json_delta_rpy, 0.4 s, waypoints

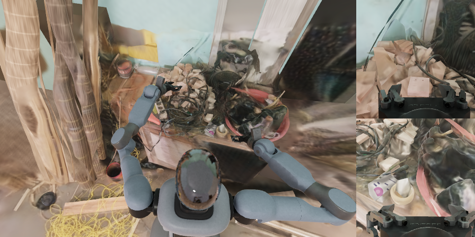R 493 -300 133, 67 20 -72, 28 -96 0, 102. L 853 111 181, 71 -49 -50, -53 -85 8, 74. Camera -163 47 1273, 55 3 -83, 6 -100 0

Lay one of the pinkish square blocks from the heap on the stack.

{"right": {"rotation": {"roll": 0.1, "pitch": 0.0, "yaw": 0.1}, "grip": 1.00}, "left": {"position": {"x": 32.0, "y": -23.8, "z": -48.3}, "rotation": {"roll": -0.2, "pitch": 0.1, "yaw": -2.1}}}
